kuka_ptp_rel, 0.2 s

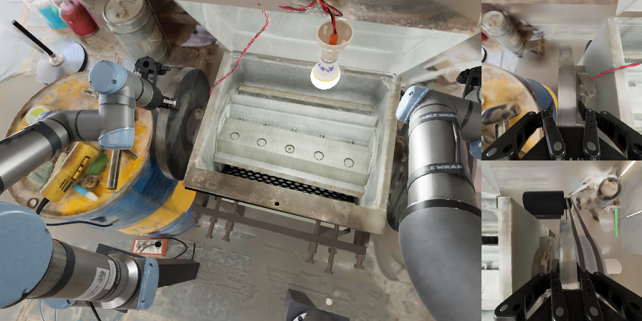R joints -100 -119 -92 -52 92 -10, 643 -545 85, 14 0 -99, 0 -100 0, 34. L joints -77 -98 -124 -30 86 12, 548 274 98, 31 0 -95, 0 -100 0, 57. Camera 173 -168 891, 29 19 -94, 25 -96 -12

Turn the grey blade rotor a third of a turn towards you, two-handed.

R: PTP_REL {A1 -0.16, A2 1.40, A3 -2.80, A4 3.40, A5 0.25, A6 -0.12}
R: GRIP(0.0)
L: PTP_REL {A1 -0.70, A2 -2.37, A3 4.96, A4 -6.15, A5 0.83, A6 -0.53}
L: GRIP(57.7)
